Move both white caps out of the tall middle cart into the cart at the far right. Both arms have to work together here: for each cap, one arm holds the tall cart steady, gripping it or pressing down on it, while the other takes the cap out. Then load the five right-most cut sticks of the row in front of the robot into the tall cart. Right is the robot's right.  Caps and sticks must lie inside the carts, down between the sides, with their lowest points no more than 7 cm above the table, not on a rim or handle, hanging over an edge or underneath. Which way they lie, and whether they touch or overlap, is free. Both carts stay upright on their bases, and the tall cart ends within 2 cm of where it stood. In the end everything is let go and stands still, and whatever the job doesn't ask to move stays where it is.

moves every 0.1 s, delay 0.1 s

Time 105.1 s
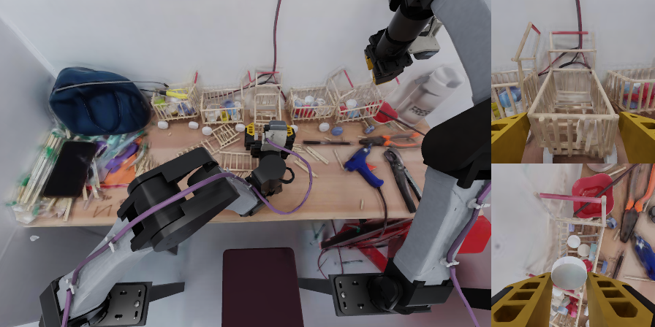C562 R588590365526591531522526406028 L522617346502493600600500498081

R505522507496500498500
R505523506495500498500
R505523505495500498500
R505523505495501498500
R505523505495501498500
R505523505495501498500
R505523505495501498500
R505523505495501498500
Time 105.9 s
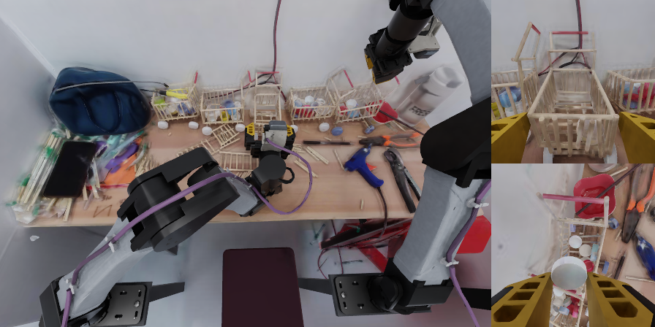C562 R588590366526591531522526406028 L522617346502493600600500498081

R505521505495500498500
R504515504497500499500
R503506502
R502498502
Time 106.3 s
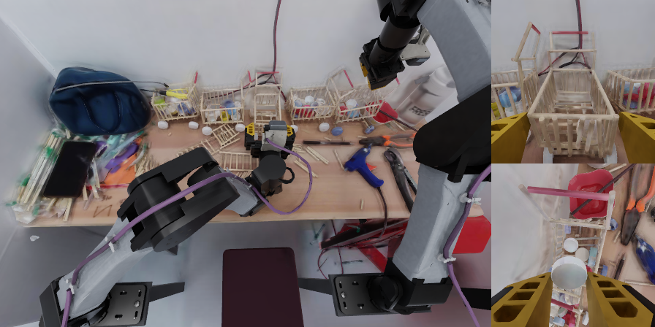C562 R589596366527593526522521405028 L522617346502493600600500498081

R501498502
R501498502
R501498502
R501498502
R501498502
R500498502
R500498502
R500498502
R500498502
R501501502500500499500
R502504502 L500500499
R505511503498501499500
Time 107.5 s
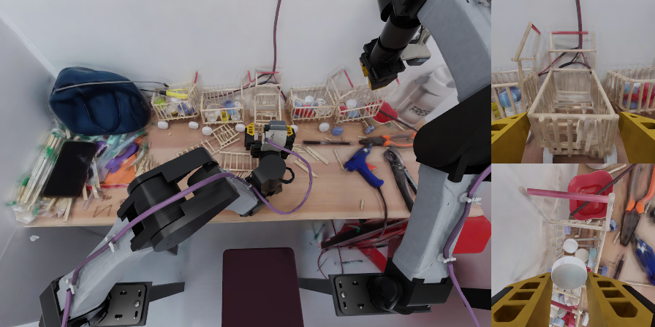C562 R589596366527593526522520405028 L522617346502493600600500498081

R507518504497502499500
R509526504495502500500
R508529504494502500500
R505522504496501500500
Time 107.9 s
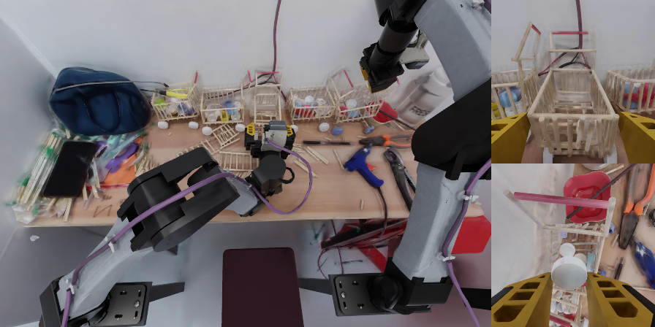C562 R591600367528593523521517404028 L521617346502493600600500498081

R503519503497501500500
R501516503498500500500
R501514503
R501517502497500500500
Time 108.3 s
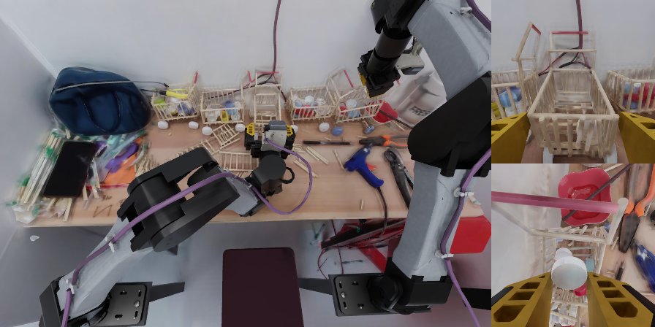C562 R593604367529594520520514403028 L521617346501493600600500499081

R501518502496500500500
R500518502496500500500
R500516502497500500500
R500512502498500500500
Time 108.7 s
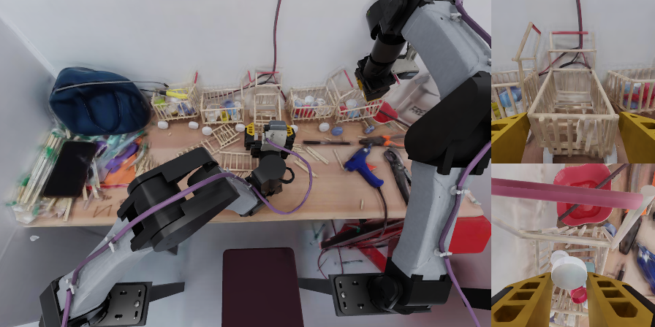C562 R593609367529594516520510403028 L521617346501493600600500499081

R499509502
R499510501
R500511501498500500500
R500511501
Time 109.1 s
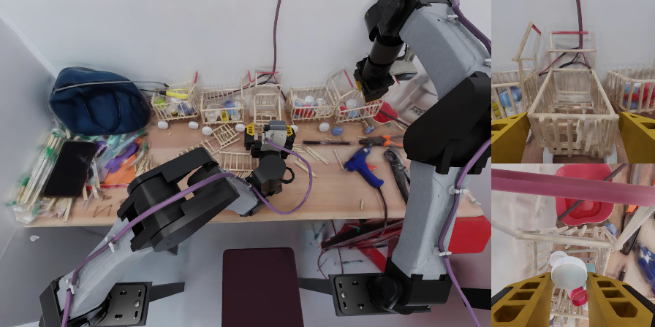C562 R593609367529594516520511403028 L521617346501493600600500499081

R500510501
R500508501
R500505501
R499504501
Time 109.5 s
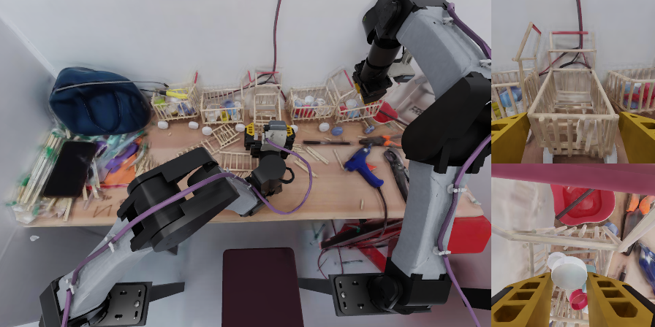C562 R593611367529595515520509402028 L521617346501493600600500499081

R500504501
R500504501
R500504501
R500504500
R500504501
R500504501
R500504501
R500504501
R500504501
R500504501
R500504501
R499504501
R500504501
R500504501
R499503501500500500514
R500502501500500500508
R499502501
